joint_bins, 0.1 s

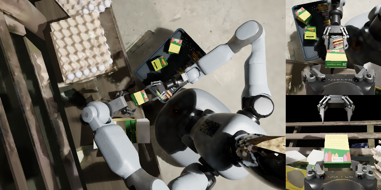R joints -162 -39 82 115 62 39 11, 424 60 153, 44 90 5, 90 -44 0, 67. L joints 99 69 -50 -80 -83 -17 79, 459 132 267, -20 -39 -90, -90 44 1, 86. Camera 404 111 1242, 3 -4 -100, -78 -63 0

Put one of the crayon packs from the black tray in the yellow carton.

128 128 128 128 128 128 128 126 128 128 128 128 128 128 128 215
